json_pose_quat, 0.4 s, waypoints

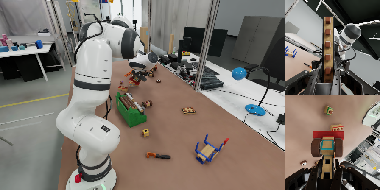R 427 102 240, 4 80 -60, -73 44 53, 40. L 459 86 291, -39 -89 22, -71 44 55, 32. Camera 53 -936 716, 30 79 -53, 93 -36 0
{"right": {"position": [0.427, 0.102, 0.240], "rotation": [0.192, -0.348, 0.825, 0.401], "gripper": 0.040}, "left": {"position": [0.459, 0.086, 0.291], "rotation": [0.749, 0.481, -0.401, 0.216], "gripper": 0.032}}

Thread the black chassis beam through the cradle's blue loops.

{"right": {"position": [0.425, 0.082, 0.251], "rotation": [0.191, -0.351, 0.825, 0.399], "gripper": 0.039}, "left": {"position": [0.460, 0.086, 0.291], "rotation": [0.747, 0.481, -0.402, 0.221], "gripper": 0.000}}
